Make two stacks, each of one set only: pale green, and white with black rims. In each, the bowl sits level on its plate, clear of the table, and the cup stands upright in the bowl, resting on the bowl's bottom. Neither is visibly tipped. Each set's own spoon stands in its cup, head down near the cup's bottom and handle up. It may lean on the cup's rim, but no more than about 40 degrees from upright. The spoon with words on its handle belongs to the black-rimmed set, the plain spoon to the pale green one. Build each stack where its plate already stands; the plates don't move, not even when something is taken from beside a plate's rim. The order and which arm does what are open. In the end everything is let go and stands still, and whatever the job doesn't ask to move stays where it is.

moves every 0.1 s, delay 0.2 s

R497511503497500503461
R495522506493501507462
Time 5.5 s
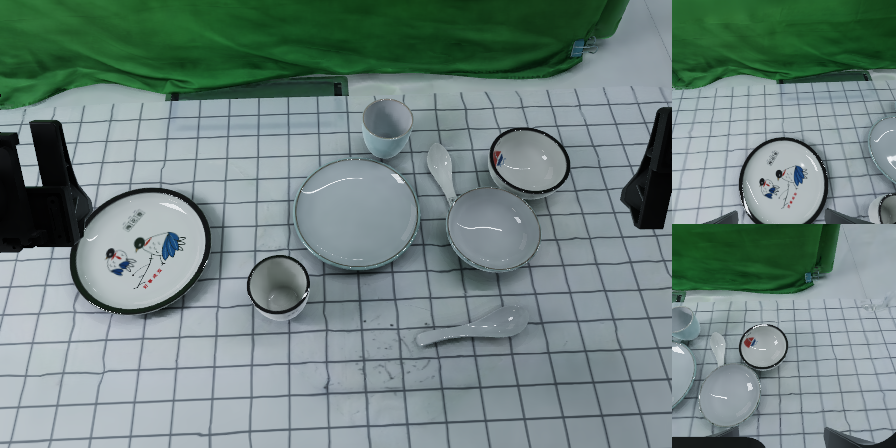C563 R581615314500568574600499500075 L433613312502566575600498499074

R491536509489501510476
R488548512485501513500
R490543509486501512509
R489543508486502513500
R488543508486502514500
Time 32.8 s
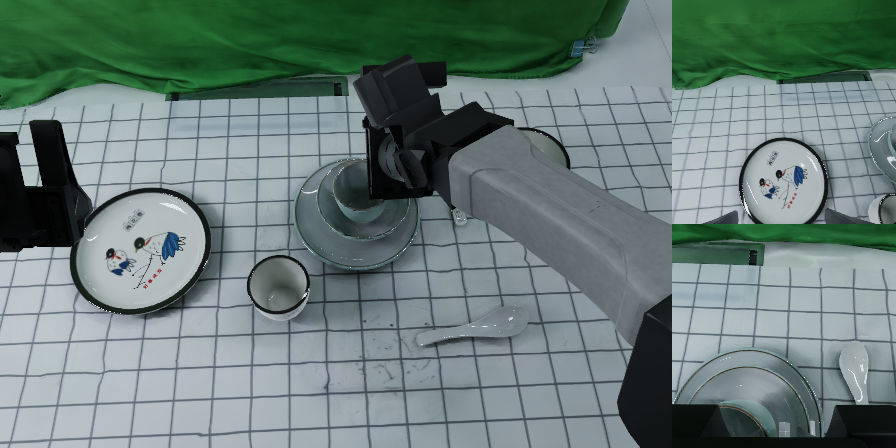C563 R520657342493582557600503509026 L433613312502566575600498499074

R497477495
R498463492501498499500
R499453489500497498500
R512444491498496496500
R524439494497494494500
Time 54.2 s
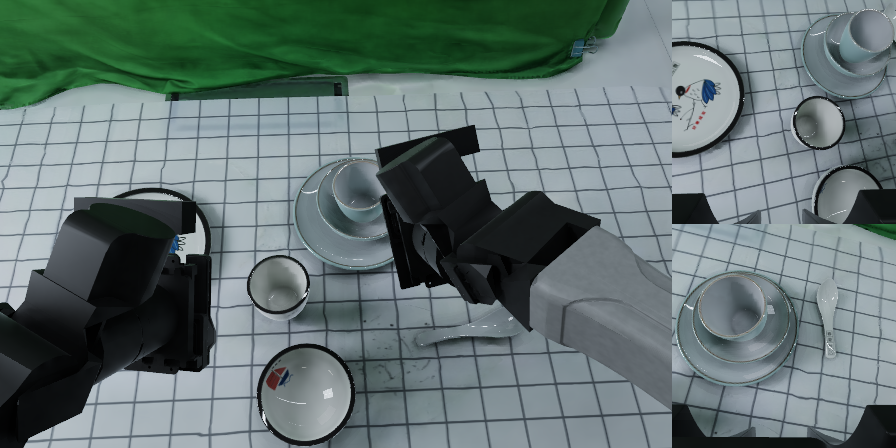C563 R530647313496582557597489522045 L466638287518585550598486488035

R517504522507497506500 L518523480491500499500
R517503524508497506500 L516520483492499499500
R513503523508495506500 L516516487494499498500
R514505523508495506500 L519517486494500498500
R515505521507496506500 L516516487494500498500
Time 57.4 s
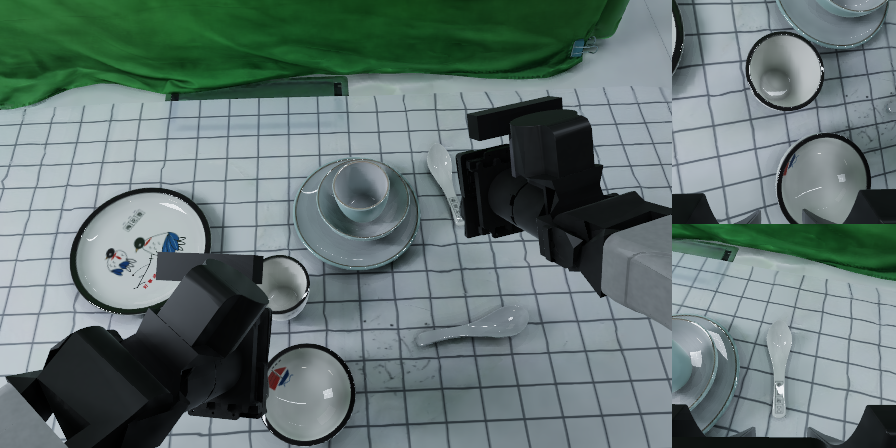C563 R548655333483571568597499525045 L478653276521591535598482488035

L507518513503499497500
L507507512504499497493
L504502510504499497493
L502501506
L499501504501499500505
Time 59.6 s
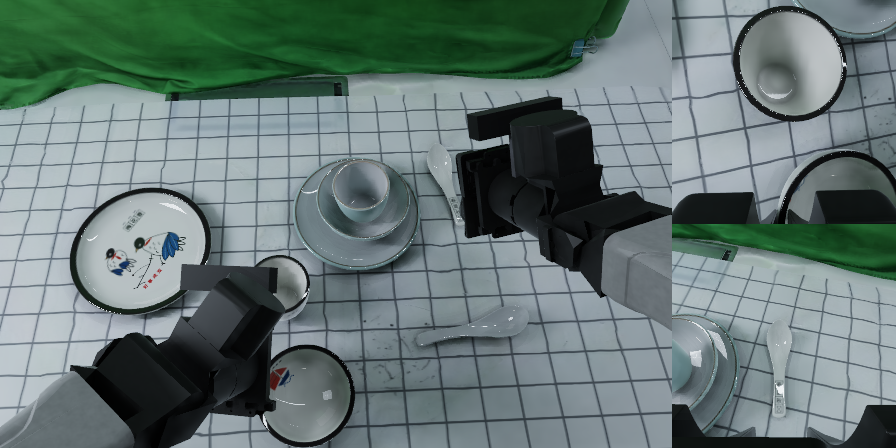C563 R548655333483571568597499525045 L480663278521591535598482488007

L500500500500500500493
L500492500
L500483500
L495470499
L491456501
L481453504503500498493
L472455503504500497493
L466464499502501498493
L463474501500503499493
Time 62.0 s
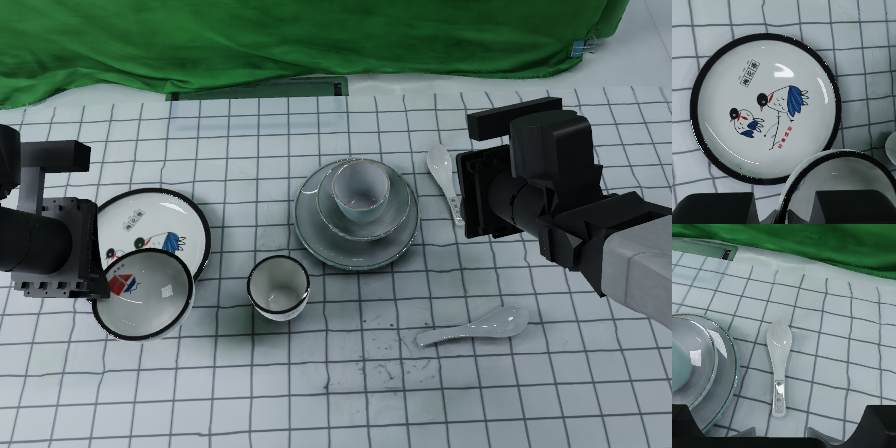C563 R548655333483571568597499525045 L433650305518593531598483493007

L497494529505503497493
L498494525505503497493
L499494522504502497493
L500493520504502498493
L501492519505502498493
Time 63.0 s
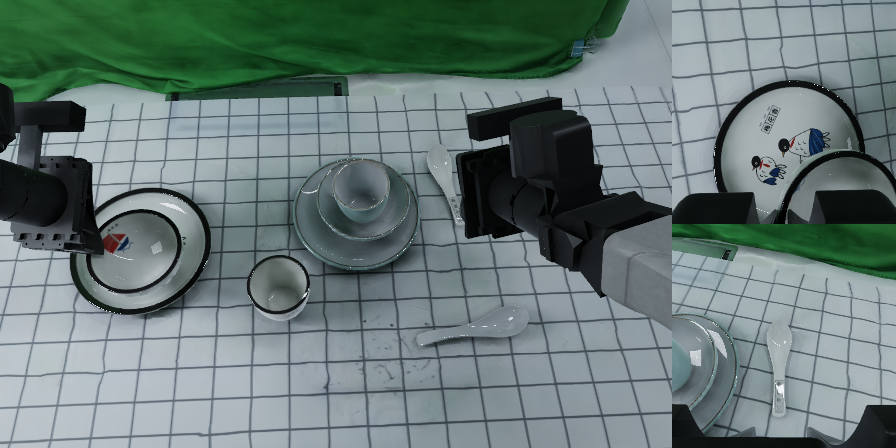C563 R548655333483571568597499525045 L428653318519593533598484490007

L503491510504501498493
L503490510504501498493
L503491510504501498493
L503491509504501498493
L503492507503501498493
L503495504
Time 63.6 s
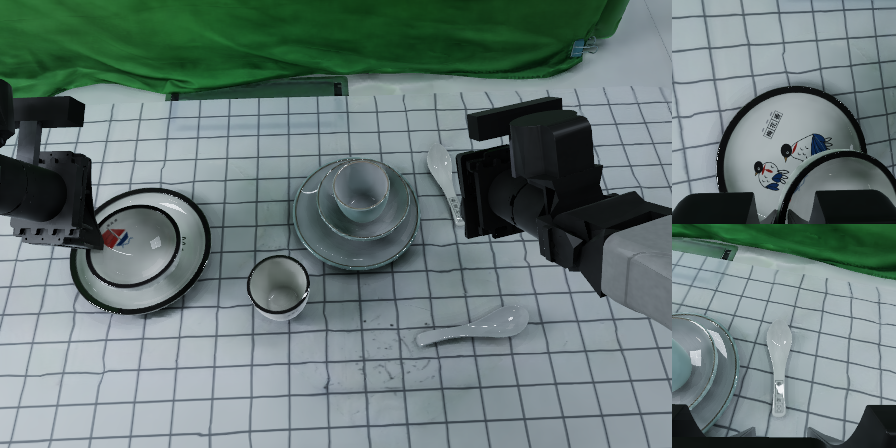C563 R548655333483571568597499525045 L428652320519592534598483490007

L502498502
hold
hold
hold
hold
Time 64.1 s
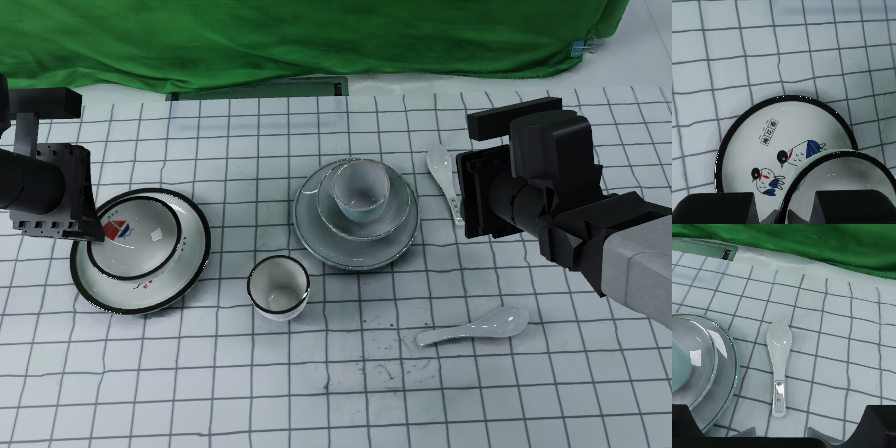C563 R548655333483571568597499525045 L428651322521591536598482489007

L493505507
L488508513
L488508512
L489510510
L493510507
L495511508500501501493
L495511508
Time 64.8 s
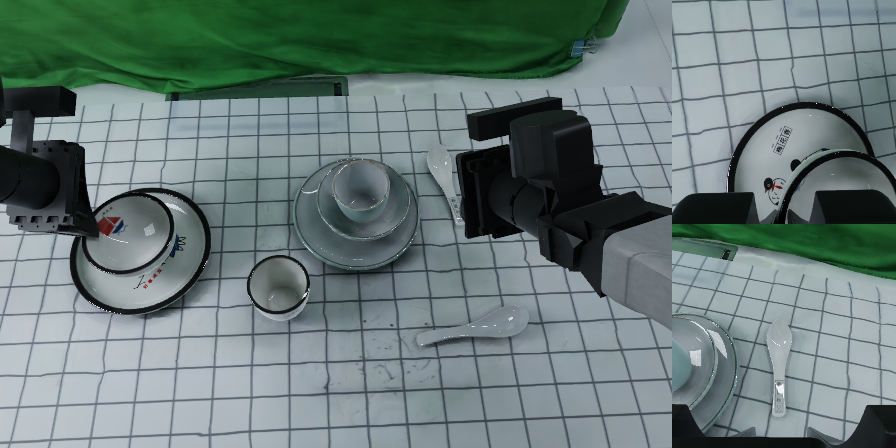C563 R548655333483571568597499525045 L425654325521591535598482490007

L496508506
L496506504
L496506503
L497508502
L498511500
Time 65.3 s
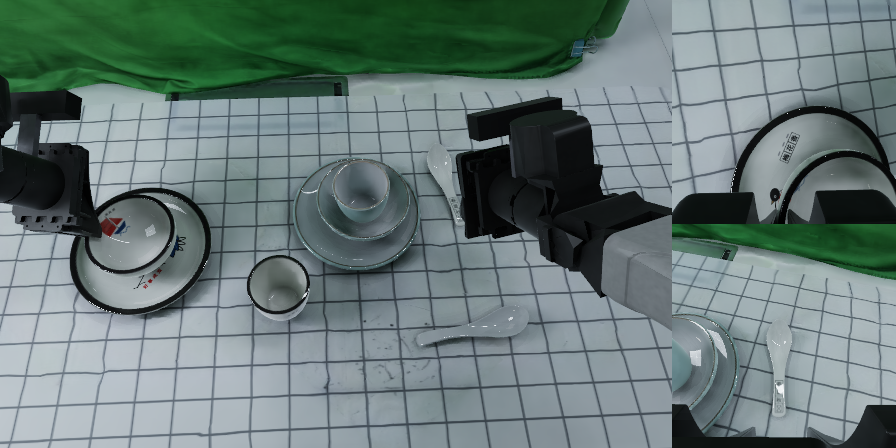C563 R548655333483571568597499525045 L423658327521592534598482489007

L499512498
L499511495
L500510494
L500509493
L500509493497500500493
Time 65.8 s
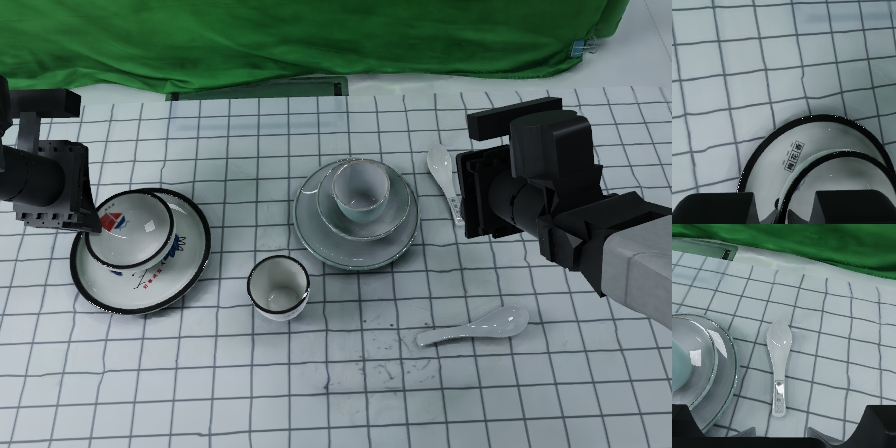C563 R548655333483571568597499525045 L423659329520591537598483488007

L500508493497500500493
L500507493497500500493
L500504495
L499502497
hold
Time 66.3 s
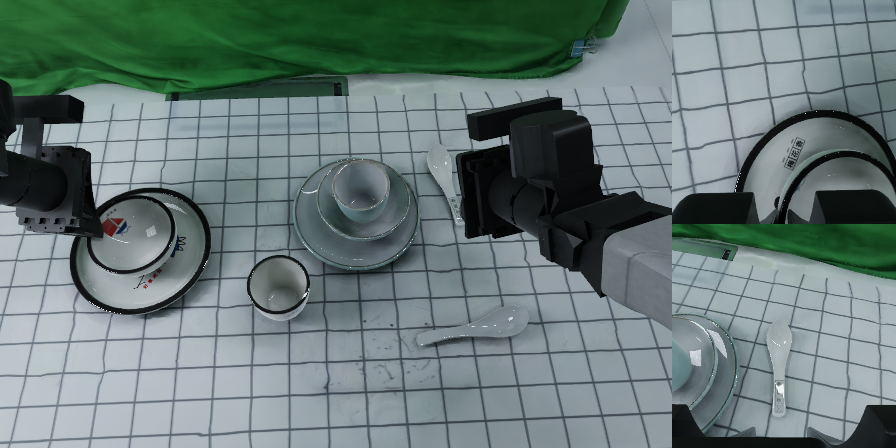C563 R548655333483571568597499525045 L423661328520591535598483488007

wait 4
R498508506 L500500499499500501523
R497517511 L500500499499500501523
R495530517 L500500499500500501521
R494541523
R495542521 L499492498
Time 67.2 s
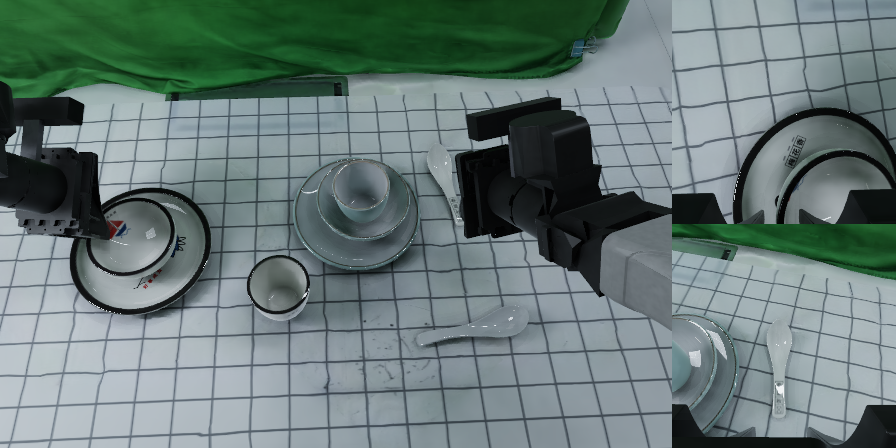C563 R548656334483571568597499525045 L423661327520592535598483489030

R496536520 L499485497
R496523518504500501500 L497471495
R496517516505500501500 L496457495501499502500
R497512512504500501500 L504449493503498503500
R498509508 L512447487504497503500
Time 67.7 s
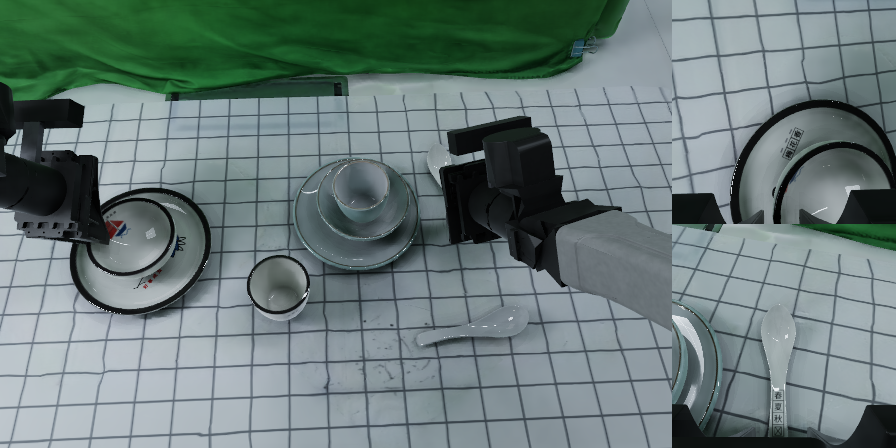C563 R547670338484573566597499525045 L423660325521593531598481489030

R499508506 L516453483503497503500
R499506504501500500495 L524460480502496503500
R500504503500500500495 L530466479501496503500
R500504502 L526472481501496503500
R500504502500500500494 L525475479501495502500
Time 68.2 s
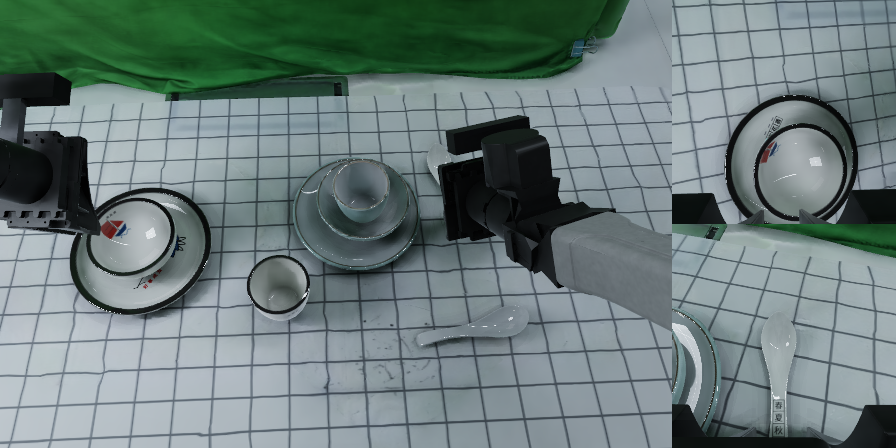C563 R546671340483571568597499525040 L428645321518592534598484490030

R500504502500500500489 L524477477501494502500
R500504502 L516484481500494502500
R500504502 L509489487500496502500
R500504502 L501494494500496501500
R500504502 L499496496500497501500
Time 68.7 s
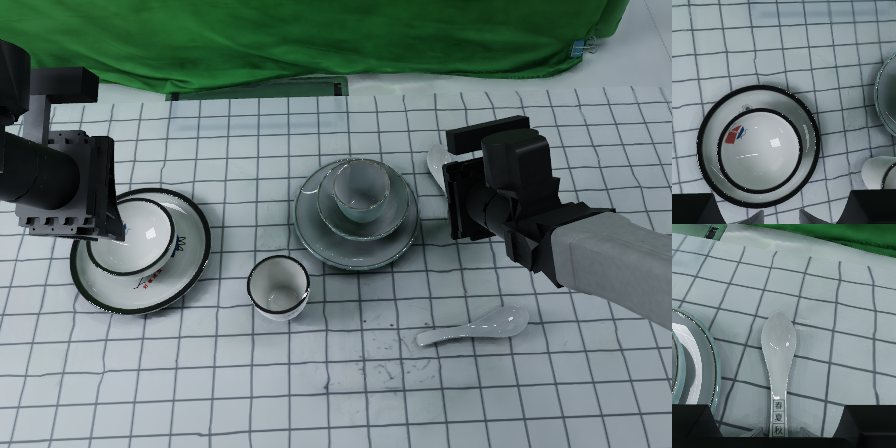C563 R546671340483571568597499525031 L439637315516592535599485492030

R500504502500500500470 L499496496
R500504502500500500470 L499496497
R500503502500500500483 L499496497
R500503501500500499487 L499496498
R500503500499500499487 L500497499
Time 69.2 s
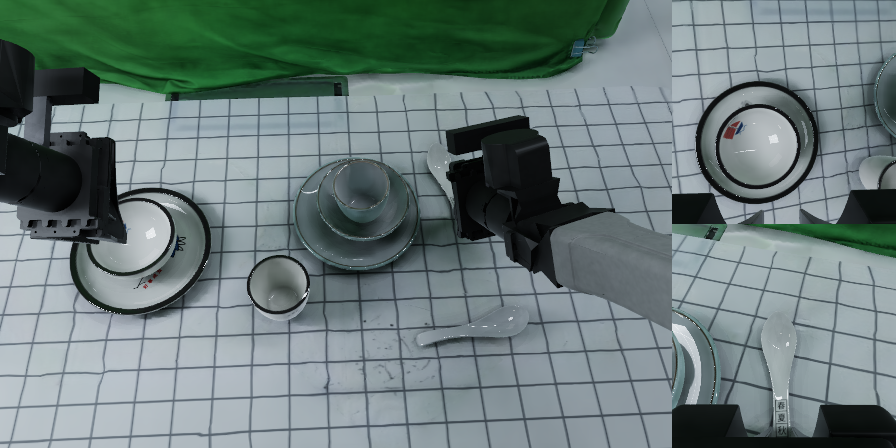C563 R546671340483571569597499525014 L439637314515593535599486494030

R500503499499500499487
R500494498
R500485498
R498473498499497496490
R496461498499493493490
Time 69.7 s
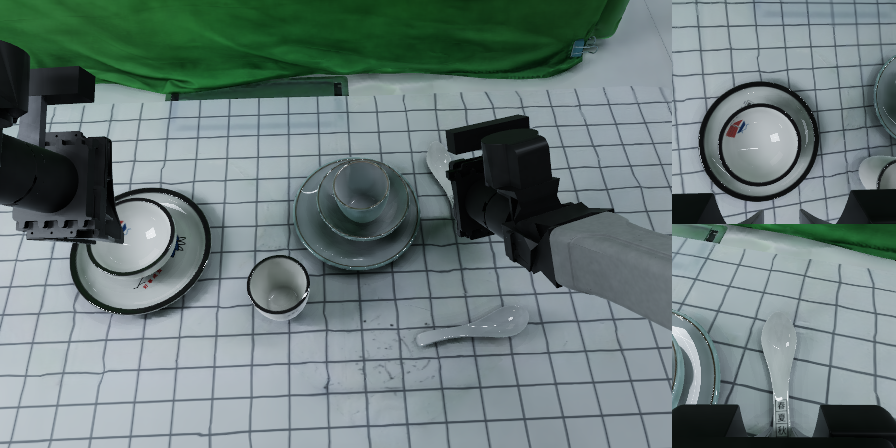C563 R546671340483571569597499525014 L438636314514592536599486495030

R494454498501489488490
R492447500503485484490
R488446499504482482490
R486448498503481481490
R487451496502481480490
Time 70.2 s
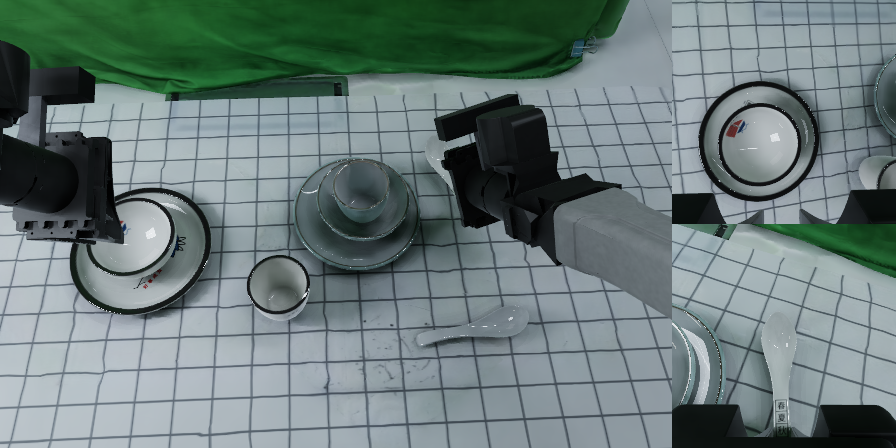C563 R546664341486575565593489534014 L438636314514592536599486495030

R489453495502481479490
R490454495502481479490
R489456495501481479490
R490457495501481478490
R490460495501481478490
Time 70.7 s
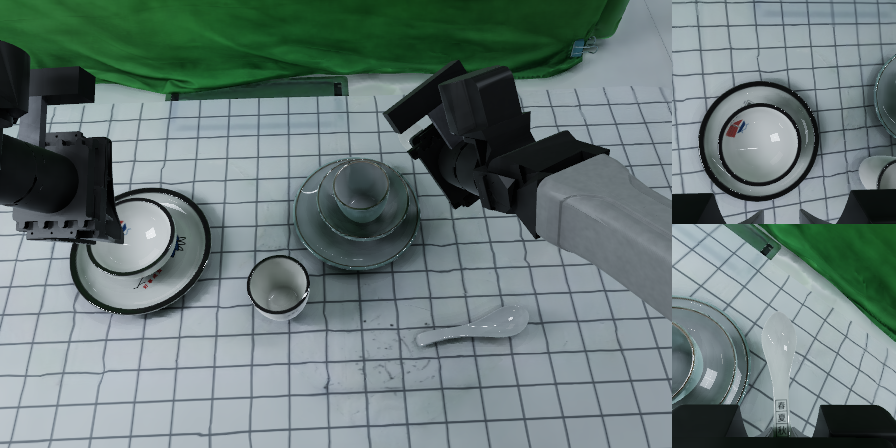C563 R540650342487576564578468554014 L438636314514592536599486495030

R490466494500482477490
R491471493498482477490
R491472493498482476490
R491469493498481477490
R490467492499481477490
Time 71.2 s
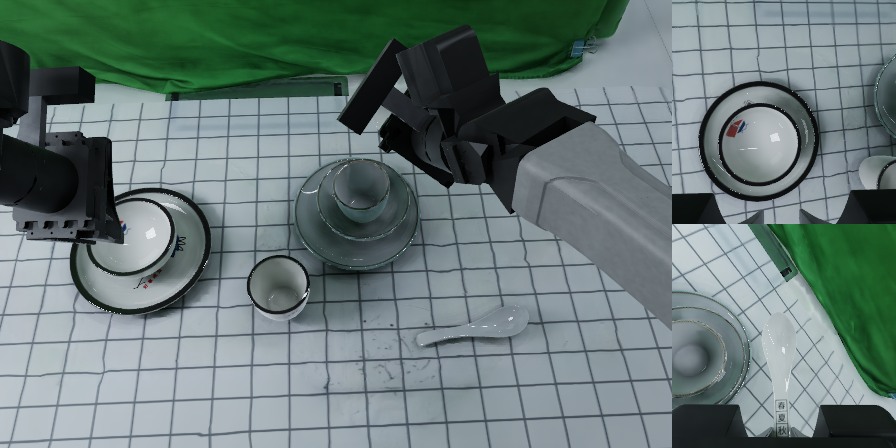C563 R534637343491577563554450568014 L438636314514592536599486495030

R488467491499481477490
R486469488499481477490
R484472486499481477490
R483475484499482476490
R482477483499482476490
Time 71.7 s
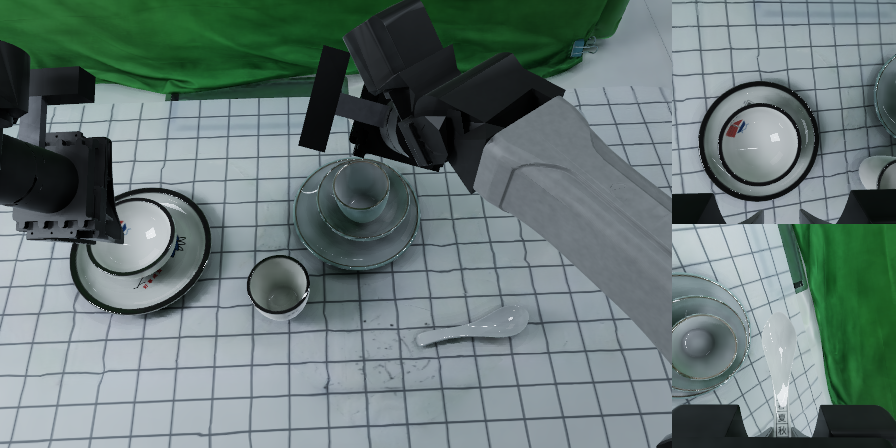C563 R528627343496578562523440577014 L438636314514592536599486495030

R482479482500482477490
R482480480500482477490
R482482479500482477490
R480482480501482478490
R479485480501482478490
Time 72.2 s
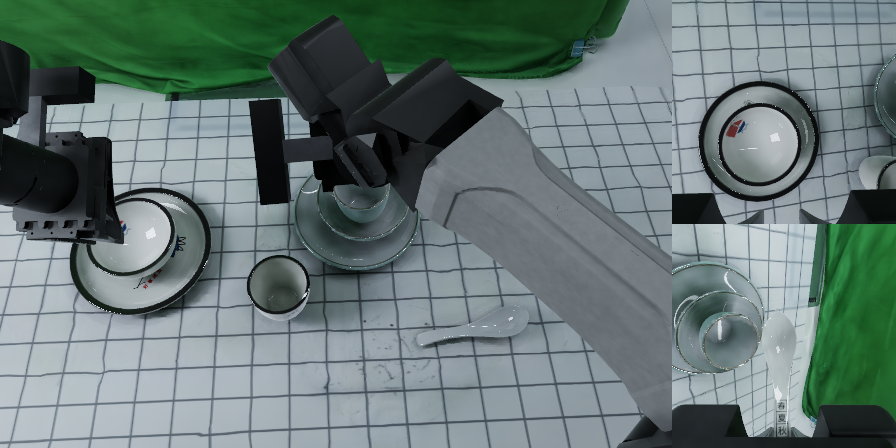C563 R519622337502579561488439578014 L438636314514592536599486495030

R480486479501482478490
R480487480502482478490
R480488480502482479490
R480489480502482479490
R480491479502482479490
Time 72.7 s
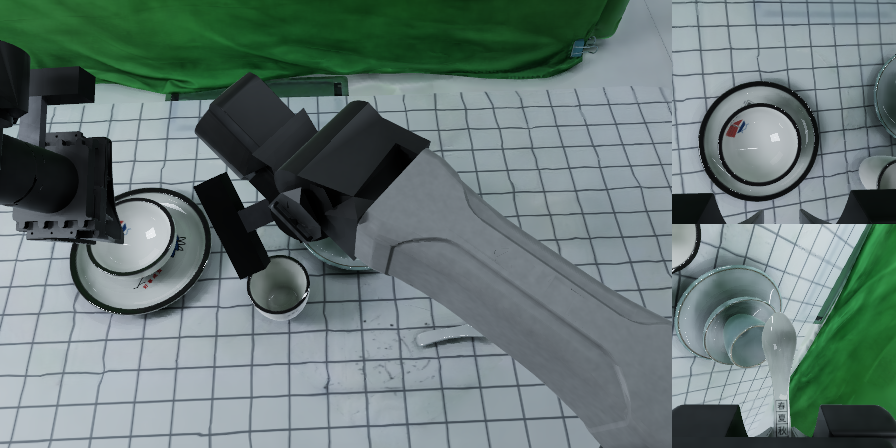C563 R509620330507578563456446572014 L438636314514592536599486495030

R480494479502482478490
R480496478502482478490
R481499478501482477490
R481502478501482477490
R481502478501482477490
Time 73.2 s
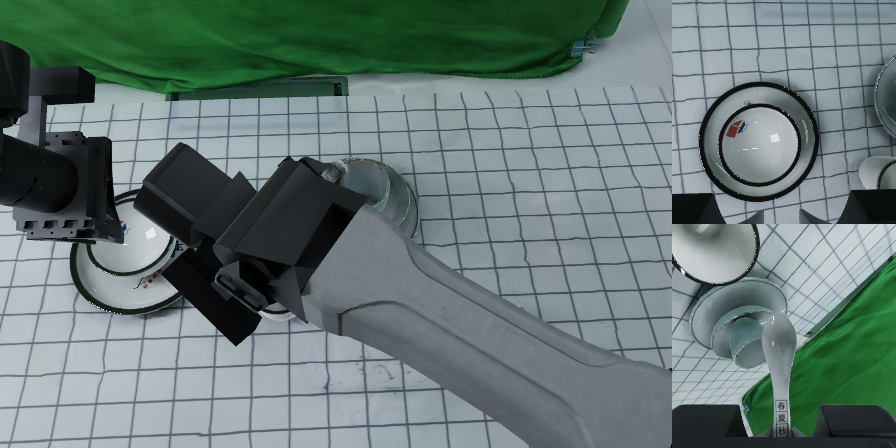C563 R500619323510574566429458557014 L438636314514592536599486495030

R481502478501482477490
R482500479501483478490
R485499482501485480490
R489498484501487483490
R494496489502491488490
